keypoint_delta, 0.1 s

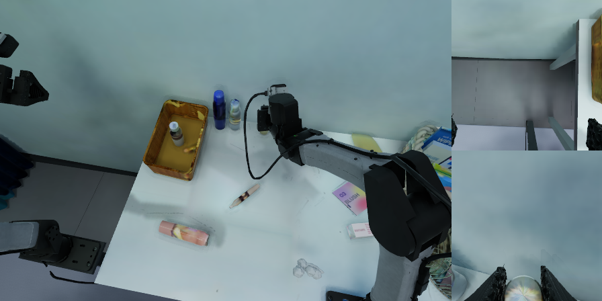R 135 593 493, -9 47 88, 99 -1 10, 27. L -439 387 366, 8 87 48, 99 -1 -16, 94. Camera 710, 0 87 50, 100 0 0

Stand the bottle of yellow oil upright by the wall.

R501499499479501499520501503 L500500500
